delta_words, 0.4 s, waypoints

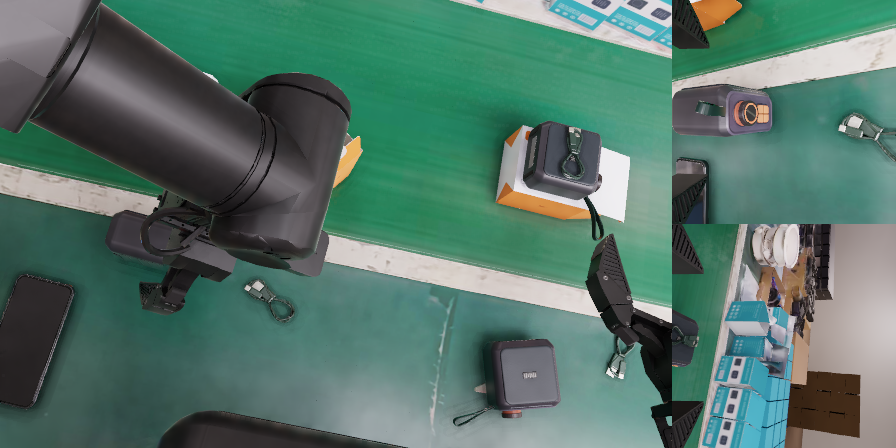R 423 591 141, -5 26 96, 100 -3 6, 108. L -96 749 137, -40 91 11, -27 0 -96, 108. Camera 845, 14 97 21, 99 -15 0

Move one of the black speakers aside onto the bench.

L left 26 down 56 away 6 ccw 3 tipleft 1
